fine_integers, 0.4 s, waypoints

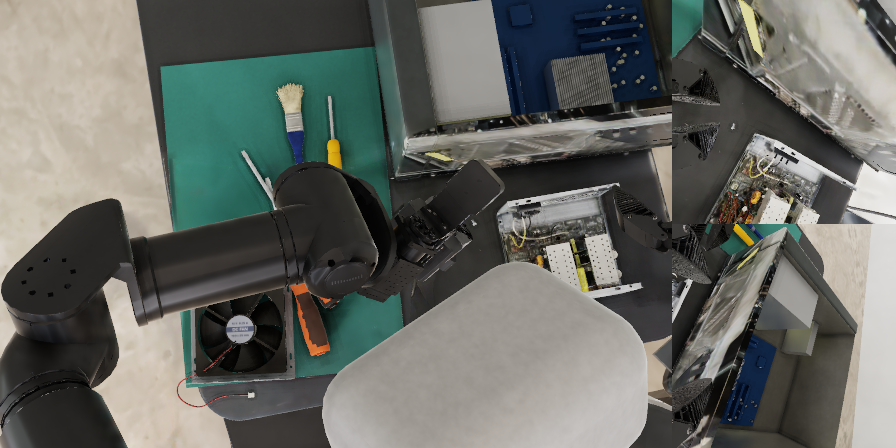R 260 -335 252, 77 22 -60, 26 -96 -2, 92. L 287 -146 73, 18 -48 -86, -93 -37 1, 17. Camera 151 62 1157, 16 -5 -99, -32 -95 0
26039,-33548,25198,-26701,-3461,-13389,9240,28717,-14567,7284,22882,-15466,6271,1688

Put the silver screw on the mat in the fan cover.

26039,-33547,25198,-26701,-3461,-13390,9240,28000,-18251,839,21532,-16530,6419,1656
